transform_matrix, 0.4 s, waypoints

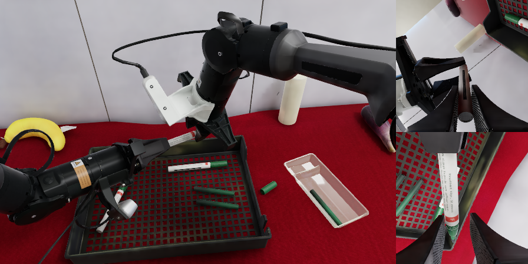R 419 -12 166, 28 22 -93, 83 44 35, 26. L 373 56 172, 53 -84 -16, 45 43 -78, 13. Camera -16 6 570, 73 -4 -69, -8 -100 -3
right matrix: -0.489 0.826 0.282 0.419 0.870 0.440 0.221 -0.012 0.059 0.353 -0.934 0.166; gripper: 0.026
left matrix: -0.723 0.449 0.526 0.373 -0.339 0.432 -0.836 0.056 -0.602 -0.782 -0.160 0.172; gripper: 0.013

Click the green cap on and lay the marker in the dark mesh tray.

right matrix: -0.489 0.832 0.261 0.429 0.871 0.456 0.180 -0.063 0.031 0.315 -0.948 0.158; gripper: 0.027
left matrix: -0.724 0.442 0.529 0.374 -0.346 0.431 -0.833 0.057 -0.597 -0.786 -0.160 0.172; gripper: 0.000
